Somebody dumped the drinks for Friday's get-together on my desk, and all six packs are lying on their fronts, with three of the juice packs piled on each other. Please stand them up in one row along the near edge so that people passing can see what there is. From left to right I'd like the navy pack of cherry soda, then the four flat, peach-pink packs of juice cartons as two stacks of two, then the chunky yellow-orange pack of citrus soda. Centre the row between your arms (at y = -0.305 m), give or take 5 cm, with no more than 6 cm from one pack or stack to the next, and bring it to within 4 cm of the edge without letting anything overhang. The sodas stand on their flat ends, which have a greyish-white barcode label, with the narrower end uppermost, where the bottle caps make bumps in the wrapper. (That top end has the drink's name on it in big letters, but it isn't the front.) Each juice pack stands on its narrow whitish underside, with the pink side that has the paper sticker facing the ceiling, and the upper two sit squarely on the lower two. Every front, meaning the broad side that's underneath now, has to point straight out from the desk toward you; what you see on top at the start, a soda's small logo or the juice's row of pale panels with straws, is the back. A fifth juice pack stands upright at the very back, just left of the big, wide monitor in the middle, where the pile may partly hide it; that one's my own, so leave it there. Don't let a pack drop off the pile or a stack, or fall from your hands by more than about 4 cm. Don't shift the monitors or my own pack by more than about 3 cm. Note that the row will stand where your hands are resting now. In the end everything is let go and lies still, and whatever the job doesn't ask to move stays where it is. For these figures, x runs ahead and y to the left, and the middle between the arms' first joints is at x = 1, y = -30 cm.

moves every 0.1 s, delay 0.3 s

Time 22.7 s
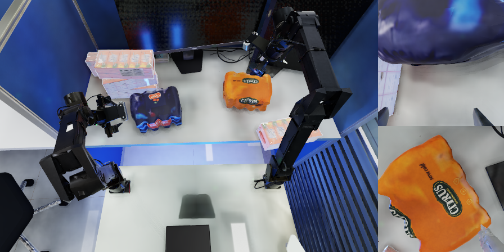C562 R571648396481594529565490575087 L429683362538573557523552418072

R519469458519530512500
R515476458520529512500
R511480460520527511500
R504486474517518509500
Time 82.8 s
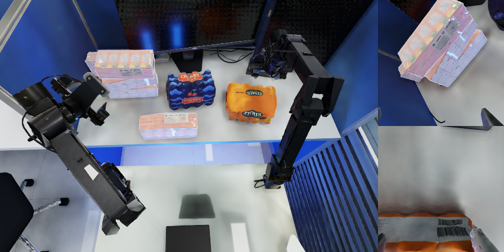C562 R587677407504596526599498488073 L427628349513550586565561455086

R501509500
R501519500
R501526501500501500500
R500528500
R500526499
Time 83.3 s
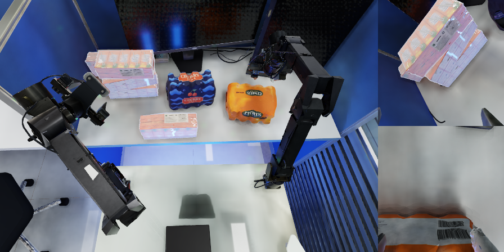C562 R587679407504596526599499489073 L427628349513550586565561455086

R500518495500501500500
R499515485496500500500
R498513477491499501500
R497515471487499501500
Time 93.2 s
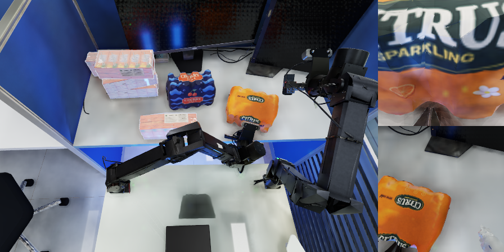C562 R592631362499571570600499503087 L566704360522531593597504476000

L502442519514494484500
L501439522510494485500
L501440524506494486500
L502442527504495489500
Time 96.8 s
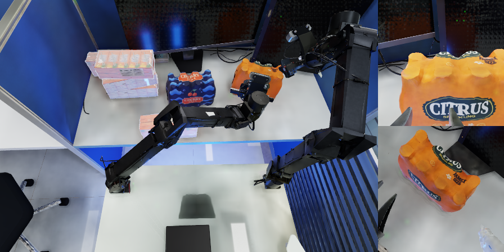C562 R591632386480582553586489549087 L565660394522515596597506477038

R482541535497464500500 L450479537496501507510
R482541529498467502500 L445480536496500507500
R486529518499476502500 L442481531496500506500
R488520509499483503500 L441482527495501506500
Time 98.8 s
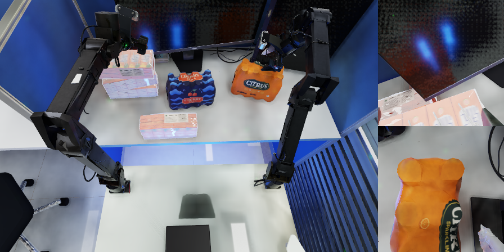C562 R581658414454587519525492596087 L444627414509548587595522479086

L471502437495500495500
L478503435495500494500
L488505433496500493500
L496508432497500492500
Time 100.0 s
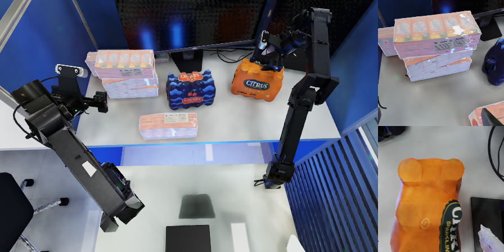C562 R581658414454587519525492596087 L426627350511550586599501487086

L501502500
L501502500
L500502500
hold
hold
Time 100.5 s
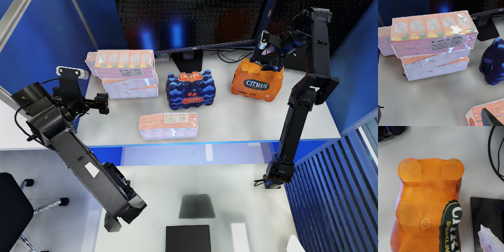C562 R581658414454587519525492596087 L427627349512550586599500486086

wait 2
R500503500
R500507500
R502513502
R502518503
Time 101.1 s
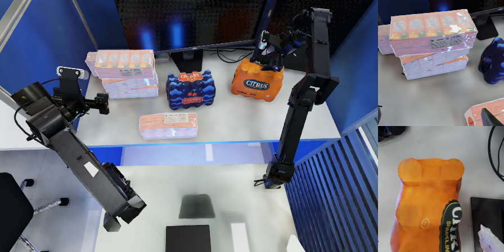C562 R581658413454587519525493596087 L427628349512550585599499486086

R502520504502501499500
R503519505
R503515505
R502513504
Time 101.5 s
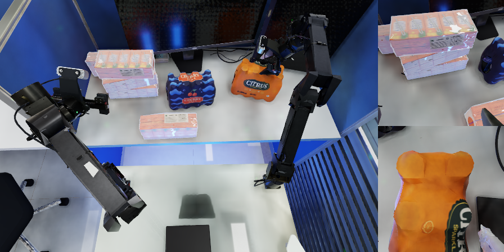C562 R581664413454587517525494597087 L427628349512551585599499486086

R502509502
R502508502
R503507502499501498495
R503507502499501498495
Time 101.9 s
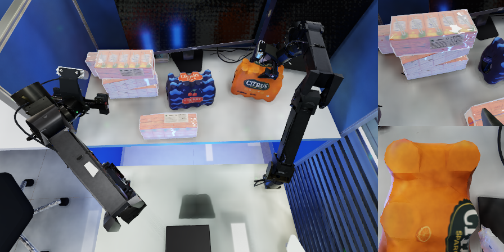C562 R581669413454586520526492596088 L427628349512551585599499486086

R503507502499501498495
R503507502499501498505
R503507502
R503507502
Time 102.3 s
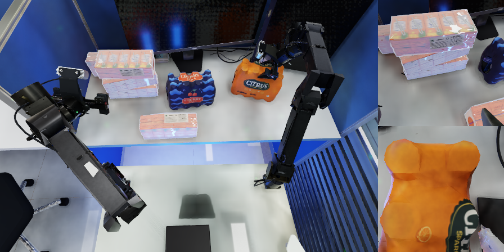C562 R581669413453586520526491596087 L427628349512551585599499486086

R503506502
R503506502
R503506502
R503506502
R503505502
R503505502
R503505502
R503505502
R503505502
R503505502
R503505502
R503505502
R504506499498501498500
R505507497497501497500
R509509491494502496500
R513511485492503495500
R516513479489503493500
R519514475487503492500
R521515471487502491500
R524515467486502490500
R526515463485501489500
R527515461485500489500
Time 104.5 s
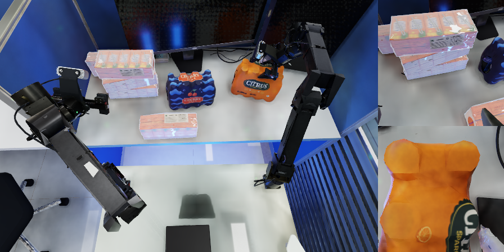C562 R581669413453586521526491596087 L427628349512551585599499486086

R527514458485499488500
R528514457485498487500
R530514454485497486500
R531513451485496485500
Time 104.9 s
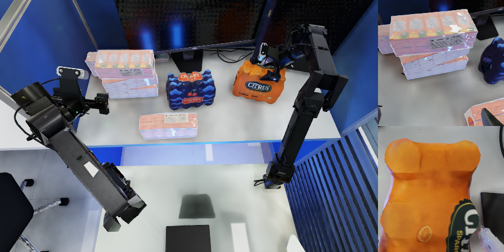C562 R583669410454586521526491596087 L427628349512551585599499486086

R534513448485495485500
R535513446485495484500
R535512445485494484500
R535512445485494483500
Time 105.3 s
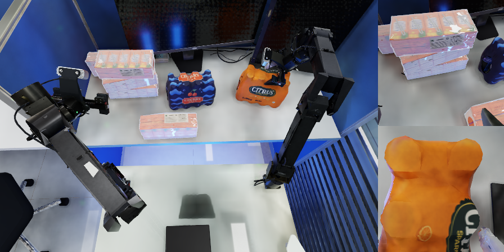C562 R587669403456588518522491597087 L427628349512551585599499486086

R536511445485494483500
R536511445485493483500
R536510445486493483500
R536510445486493483500
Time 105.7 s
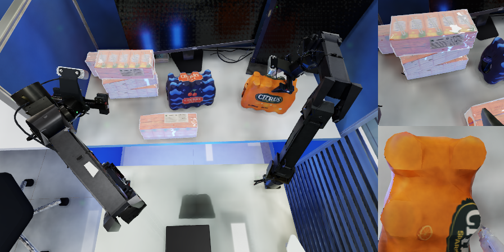C562 R593669393461591515516490598087 L427628349512551585599499486086

R536510445486493483500
R536509445486492483500
R536509446486492483500
R536508446486492483500
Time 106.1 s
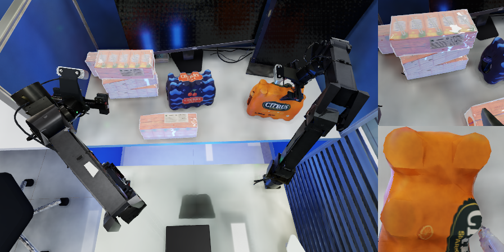C562 R599669383467593513510489599087 L427628349512551585599499486086

R534508448486493484500
R533508451486493484500
R530508455486494485500
R528508458486495486500
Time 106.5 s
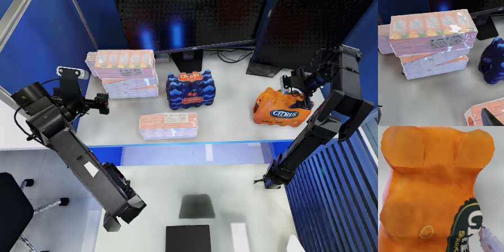C562 R605669373473596512503488599088 L427628349512551585599499486086

R526507462486495487500
R524507465487496488500
R519506474490496490500
R515505483492497492500
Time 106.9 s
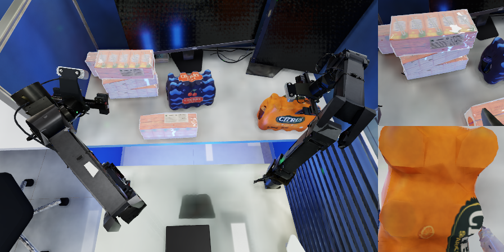C562 R609669367477597512497487599087 L427628349512551585599499486086

R512505488494497494500
R510504491495497495500
R510504491495497495500
R509504490495497495500
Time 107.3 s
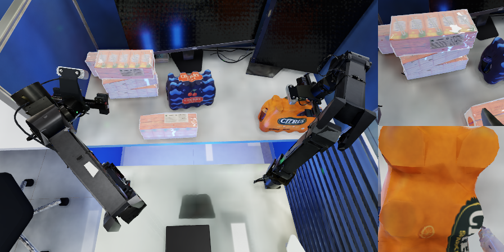C562 R610669365478597512495486599087 L427628349512551585599499486086

R509504489495497495500
R509504490495498495500
R509504490495498495500
R509504490495498495500
R509504490494498495500
R509504490494498495500
R509504489495498495500
R509504489495498495500
R509504490495498495500
R509504490495498495500
R509504489495498495500
R509505487493498495500
R508505484492498494500
R508506476489498494500
R508506470486498494500
R508507464484496494500
R508507458482494494500
R508506462484491494500
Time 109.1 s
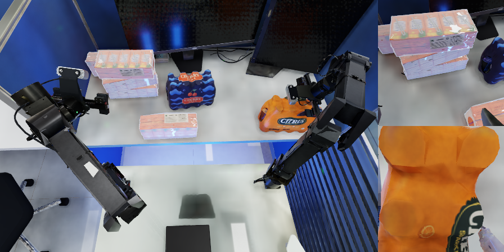C562 R610669365479597512494486599087 L427628349512551585599499486086

R508506467485490495500
R507506480489492495500
R506505492493493495500
R505505496494495495500
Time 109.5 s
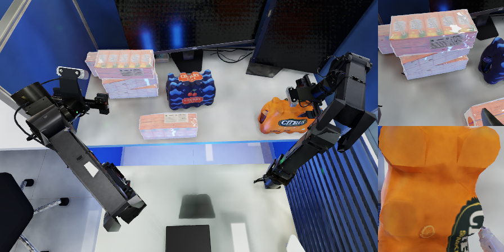C562 R609669363479597511489486598087 L427628349512551585599499486086

R505505500496496496500
R504505498497496497500
R503506497497497498500
R503506497497497498500
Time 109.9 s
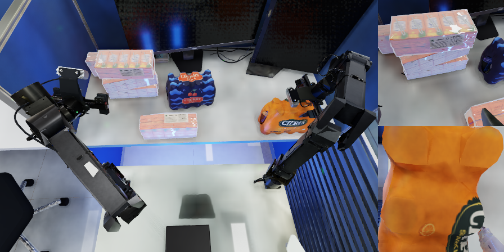C562 R610669363480598508485489598087 L427628349512551585599499486086

R503505497497497498500
R503505497497497498500
R503506497497497498500
R504506497497497498500
R503505497497497498500
R503505497498497498500
R503506497498497498500
R503506497498497498500
R503505497497497498500
R503505497497497498500
R503504498497497498514
R502502498497497498500
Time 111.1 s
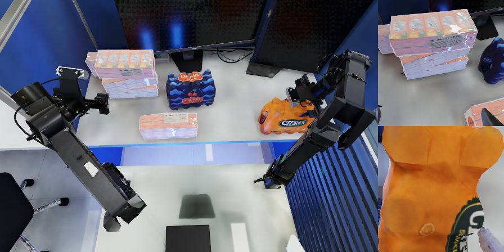C562 R610669364480598508484489598086 L427628349512551585599499486086

R501501499498497498500
R500499499
hold
hold
hold
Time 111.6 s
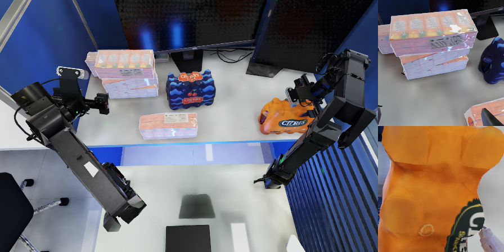C562 R610669364481598506483491598088 L427628349512551585599499486086

hold
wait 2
R500495499 L495496507499500499500
R500491499 L490492514497499499500
R498480500502500499500 L479486531494497499460
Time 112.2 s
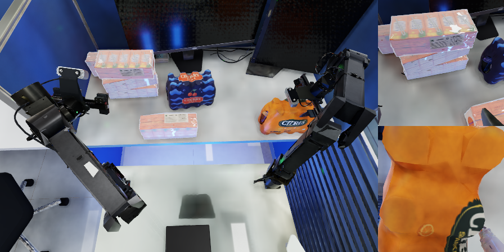C562 R610669364482598505482491598088 L427628349512551585599499486086

R495471501504502500500 L470482544492496499460
R486462502512505498500 L466486556491495499470
R479457503519508496500 L469492561490495499489
R471452504528511496500 L474499564491495500500
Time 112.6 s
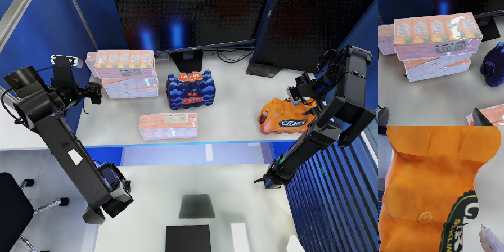C562 R611665364485599506480491598088 L422623358513555582599496486062

R468452505534512497500 L478506565491494500500
R468452503535511500500 L484513565492494501500
R470453501534510503500 L488518565493495502500
R477465500526507505500 L494523564494495502500
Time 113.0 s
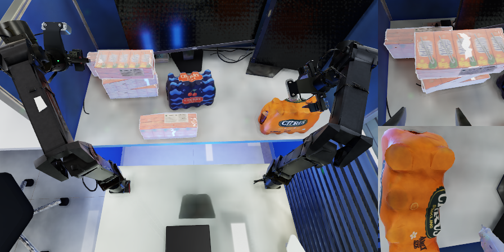C562 R604649364495594533485467593088 L410622382511566574599493492042

R484474500518504506500 L498527562494495502500
R491487502509502505500 L504532559495495503500
R494494502505500504500 L507535557495495504500
R495497502503500503500 L511537552496495504500
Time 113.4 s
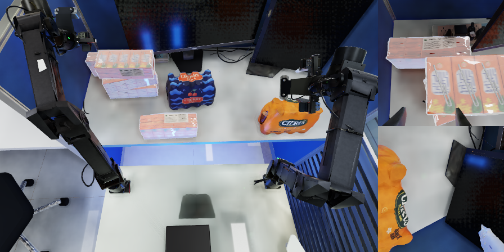C562 R595634363500576565493435576088 L406631408507574567600494497042

R495496502503500503500 L513538547496495503500
R497496502502500503500 L510527533498496503500
R498497502502500503500 L507519520499496502500
R497497501502499502500 L502504509500497502500
